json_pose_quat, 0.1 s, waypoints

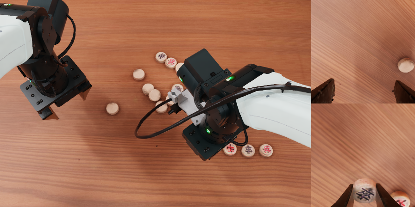R 233 -71 39, 5 10 -99, 64 -77 -5, 23. L 297 198 86, 1 -6 -100, 63 -77 5, 57. Camera -7 20 707, 44 1 -90, 1 -100 0
{"right": {"position": [0.233, -0.071, 0.039], "rotation": [0.039, -0.940, -0.337, -0.040], "gripper": 0.023}, "left": {"position": [0.297, 0.198, 0.086], "rotation": [0.031, 0.942, 0.334, -0.008], "gripper": 0.057}}

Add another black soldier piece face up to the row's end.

{"right": {"position": [0.235, -0.089, 0.018], "rotation": [-0.014, -0.945, -0.327, -0.007], "gripper": 0.000}, "left": {"position": [0.303, 0.211, 0.085], "rotation": [-0.005, 0.945, 0.326, -0.002], "gripper": 0.058}}
